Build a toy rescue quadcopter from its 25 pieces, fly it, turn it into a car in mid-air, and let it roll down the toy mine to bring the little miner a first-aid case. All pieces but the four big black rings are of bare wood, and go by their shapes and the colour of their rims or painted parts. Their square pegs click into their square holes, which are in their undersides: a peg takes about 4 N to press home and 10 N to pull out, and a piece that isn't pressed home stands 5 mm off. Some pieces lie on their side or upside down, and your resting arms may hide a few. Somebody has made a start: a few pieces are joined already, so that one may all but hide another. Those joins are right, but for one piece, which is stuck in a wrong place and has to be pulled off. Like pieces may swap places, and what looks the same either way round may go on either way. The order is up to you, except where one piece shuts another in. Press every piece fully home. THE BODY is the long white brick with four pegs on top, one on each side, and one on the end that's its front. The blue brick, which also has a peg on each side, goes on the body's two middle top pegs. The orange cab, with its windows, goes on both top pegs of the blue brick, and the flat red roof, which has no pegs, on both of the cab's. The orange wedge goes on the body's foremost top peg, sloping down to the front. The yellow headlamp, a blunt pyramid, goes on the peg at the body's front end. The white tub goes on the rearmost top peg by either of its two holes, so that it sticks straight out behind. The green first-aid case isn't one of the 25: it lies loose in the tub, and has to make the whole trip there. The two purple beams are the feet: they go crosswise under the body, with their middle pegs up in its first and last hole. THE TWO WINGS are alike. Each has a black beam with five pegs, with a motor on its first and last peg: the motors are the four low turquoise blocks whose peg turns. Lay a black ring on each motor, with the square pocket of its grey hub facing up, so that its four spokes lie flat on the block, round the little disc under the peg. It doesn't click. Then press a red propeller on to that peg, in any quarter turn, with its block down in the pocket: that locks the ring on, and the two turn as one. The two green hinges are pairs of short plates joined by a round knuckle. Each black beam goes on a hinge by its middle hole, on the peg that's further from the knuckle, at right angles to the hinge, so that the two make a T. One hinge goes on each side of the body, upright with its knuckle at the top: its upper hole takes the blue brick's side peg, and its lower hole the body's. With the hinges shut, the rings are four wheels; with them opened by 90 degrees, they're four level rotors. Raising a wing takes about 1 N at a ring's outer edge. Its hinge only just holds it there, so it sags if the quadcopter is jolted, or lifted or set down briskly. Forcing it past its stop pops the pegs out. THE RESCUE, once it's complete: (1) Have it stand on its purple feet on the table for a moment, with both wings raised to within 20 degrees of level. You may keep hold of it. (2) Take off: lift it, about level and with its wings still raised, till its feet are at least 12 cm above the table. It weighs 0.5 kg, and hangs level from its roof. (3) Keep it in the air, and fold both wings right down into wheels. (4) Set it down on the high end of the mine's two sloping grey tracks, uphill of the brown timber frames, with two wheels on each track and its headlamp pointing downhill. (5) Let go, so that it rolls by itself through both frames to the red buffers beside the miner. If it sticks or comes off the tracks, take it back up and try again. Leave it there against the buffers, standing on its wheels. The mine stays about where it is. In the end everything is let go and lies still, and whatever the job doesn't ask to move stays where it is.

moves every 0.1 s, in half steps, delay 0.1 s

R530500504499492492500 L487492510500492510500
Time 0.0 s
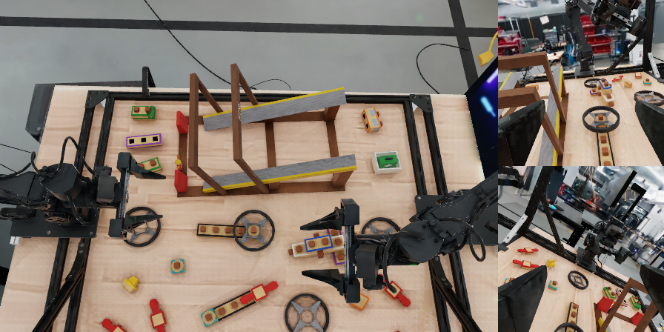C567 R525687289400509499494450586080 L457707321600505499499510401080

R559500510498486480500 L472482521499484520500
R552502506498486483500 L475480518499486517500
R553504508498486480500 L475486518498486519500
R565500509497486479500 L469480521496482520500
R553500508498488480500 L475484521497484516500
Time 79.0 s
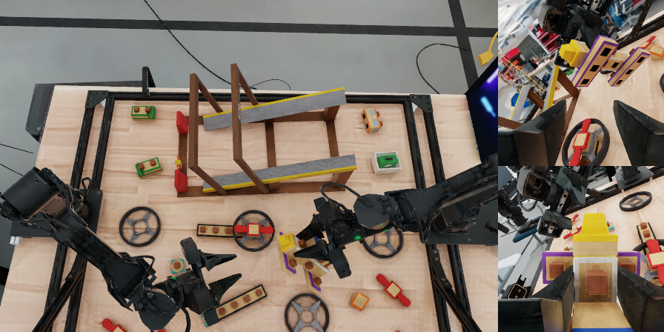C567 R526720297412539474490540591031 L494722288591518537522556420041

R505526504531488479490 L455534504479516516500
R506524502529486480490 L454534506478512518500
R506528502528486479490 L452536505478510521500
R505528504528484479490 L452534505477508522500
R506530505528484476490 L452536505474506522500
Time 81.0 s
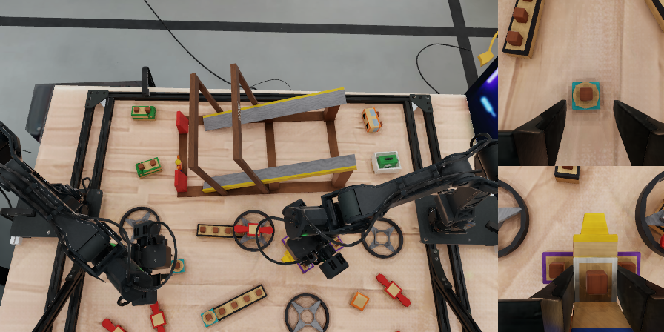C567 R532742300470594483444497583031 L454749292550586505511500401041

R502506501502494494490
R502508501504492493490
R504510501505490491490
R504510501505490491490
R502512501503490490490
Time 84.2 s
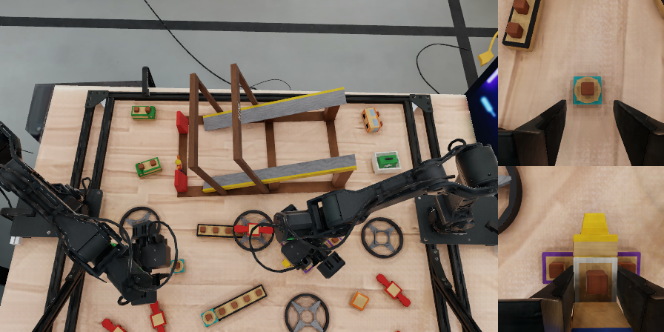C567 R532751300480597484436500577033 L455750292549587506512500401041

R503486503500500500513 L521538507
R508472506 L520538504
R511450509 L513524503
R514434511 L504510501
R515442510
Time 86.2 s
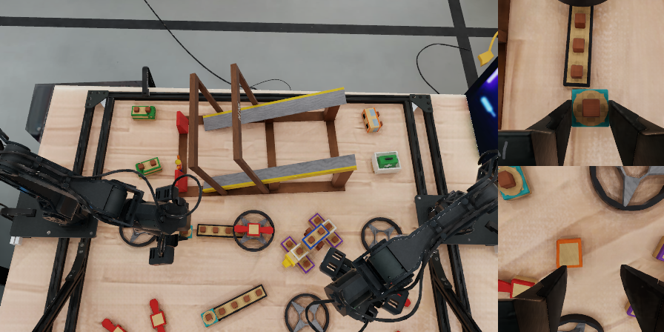C567 R561741279498600495414500552046 L464747313549587501503500400031

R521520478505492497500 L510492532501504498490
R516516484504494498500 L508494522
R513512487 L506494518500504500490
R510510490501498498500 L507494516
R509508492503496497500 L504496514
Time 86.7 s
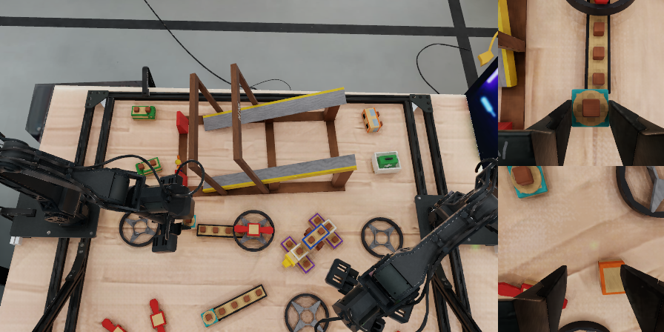C567 R566744275499600498412500548046 L466745319549587499499500400031

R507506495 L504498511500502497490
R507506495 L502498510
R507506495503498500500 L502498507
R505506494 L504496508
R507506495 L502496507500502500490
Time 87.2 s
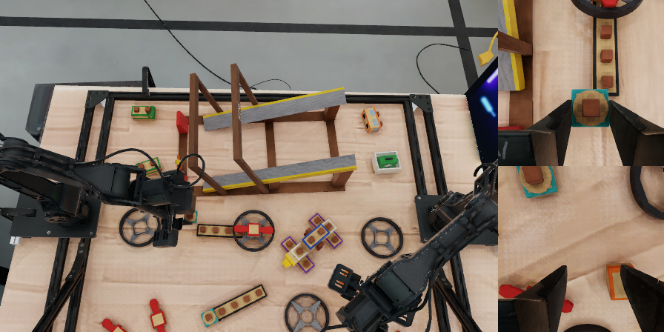C567 R567746274500600500411500545046 L466745321550586499498500400031

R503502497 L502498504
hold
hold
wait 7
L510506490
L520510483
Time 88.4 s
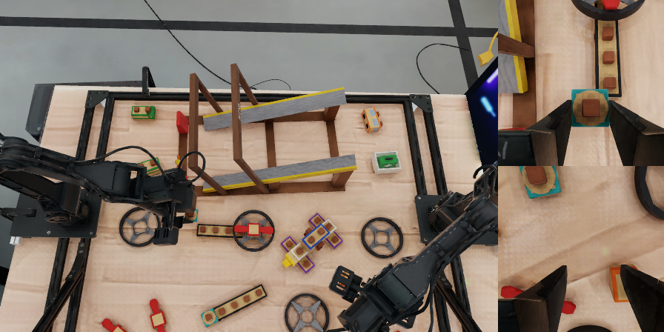C567 R568746273500600500411500546046 L467745321550587498497500400031

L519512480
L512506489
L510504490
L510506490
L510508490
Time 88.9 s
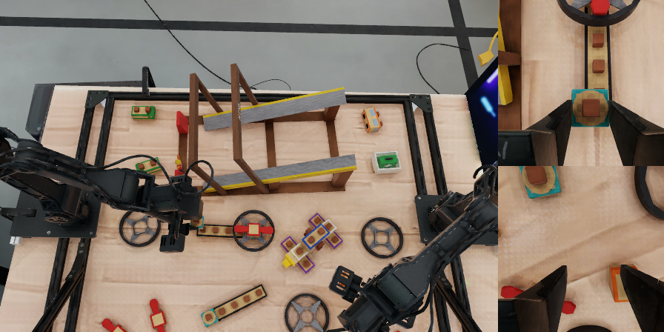C567 R568746273500600500411500546046 L471747318550587498497500400031

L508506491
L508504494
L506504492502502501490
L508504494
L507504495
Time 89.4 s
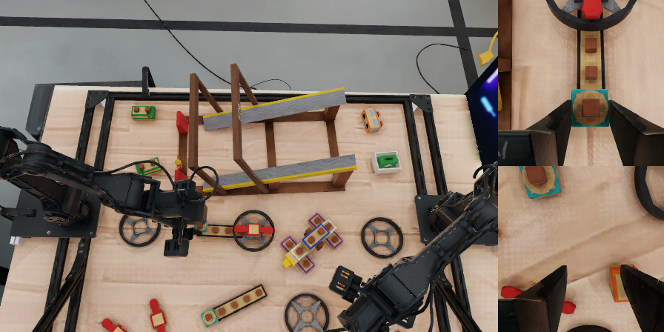C567 R568746273500600500411500546046 L473749316549587498496500400031

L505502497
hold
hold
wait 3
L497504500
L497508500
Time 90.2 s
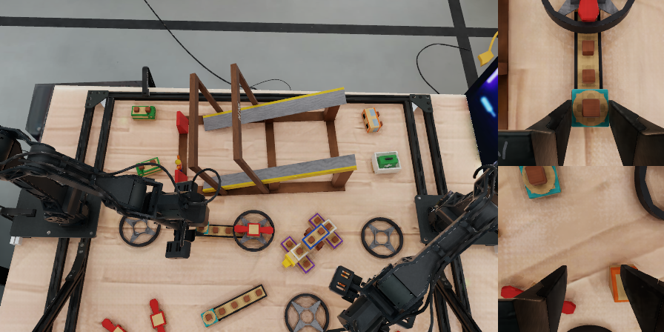C567 R568746273500600500411500546046 L473749315549587498496500400031

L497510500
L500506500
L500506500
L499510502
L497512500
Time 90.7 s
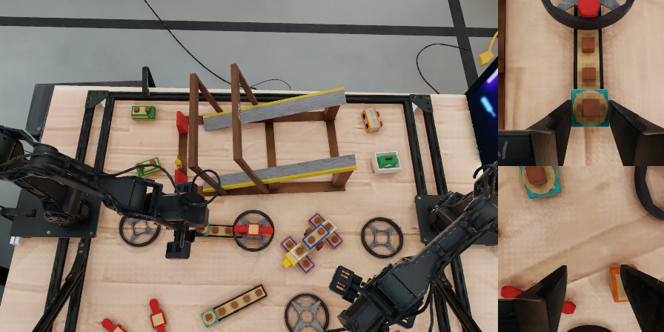C567 R568746273500600500411500546046 L473751315549587498496500400031

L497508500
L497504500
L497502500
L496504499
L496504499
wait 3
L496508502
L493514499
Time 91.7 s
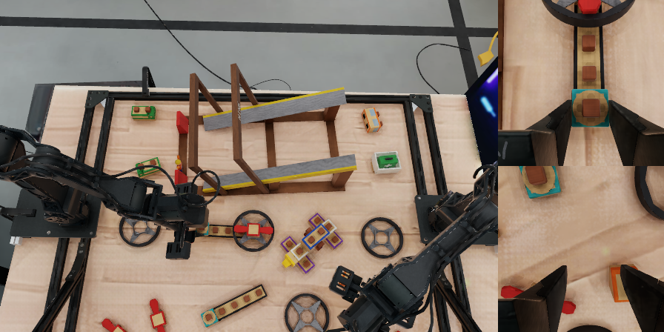C567 R568746273500600500411500546046 L473752315550587498496500400031

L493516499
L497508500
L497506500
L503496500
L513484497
